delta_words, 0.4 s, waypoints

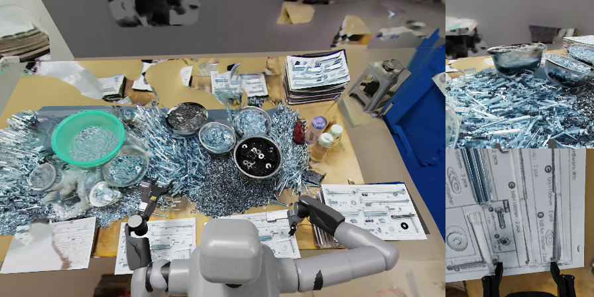R 362 1328 367, 1 100 0, 3 0 100, 69. L -277 1184 545, 27 27 92, 96 -3 -27, 70. Camera 1363, 1 85 53, 100 -1 0

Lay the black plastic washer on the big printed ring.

R left 1 down 20 near 1 tipaway 0 open 1
